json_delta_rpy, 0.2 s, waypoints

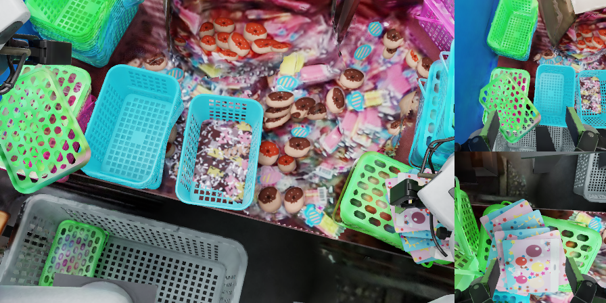R 244 -317 157, -10 1 -99, 3 100 1, 88. L 350 292 389, 47 1 -88, 0 -100 -1, 88. Camera 68 -4 954, 29 3 -96, 12 -99 0

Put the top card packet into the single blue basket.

{"right": {"position": {"x": 0.6, "y": 1.2, "z": 0.4}, "rotation": {"roll": -0.1, "pitch": -0.7, "yaw": 0.2}}}
